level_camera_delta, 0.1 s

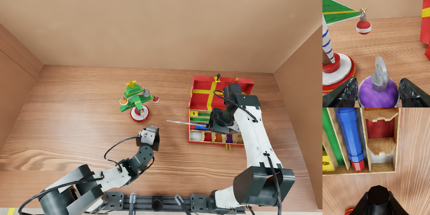R 222 699 253, -22 98 3, -15 0 -99, 17. L -44 734 253, 25 27 93, 97 -1 -26, 37. Camera 862, 0 89 45, 100 1 0

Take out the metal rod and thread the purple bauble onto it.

R500498500500500500483 L526494531501519501499
